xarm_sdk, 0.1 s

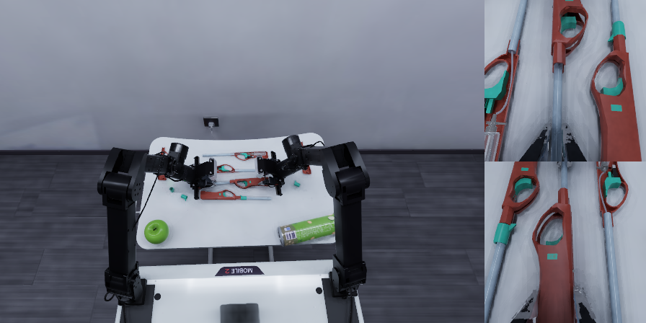R 374 -94 30, -1 71 -71, 100 3 1, 29. L 378 87 15, 3 -71 -70, -100 -4 -1, 8. Camera -96 -13 996, 50 -1 -87, -4 -100 -1
right.set_servo_cartesian([374.2, -93.5, 29.8, 179.3, -45.0, 92.2])
right.set_gripper_position(285)
left.set_servo_cartesian([378.1, 87.4, 14.7, -179.3, -45.4, -88.4])
left.set_gripper_position(78)

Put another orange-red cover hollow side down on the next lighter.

right.set_servo_cartesian([375.4, -92.8, 25.3, 179.4, -45.0, 91.8])
right.set_gripper_position(150)
left.set_servo_cartesian([378.2, 87.6, 14.7, -179.4, -45.5, -88.4])
left.set_gripper_position(24)
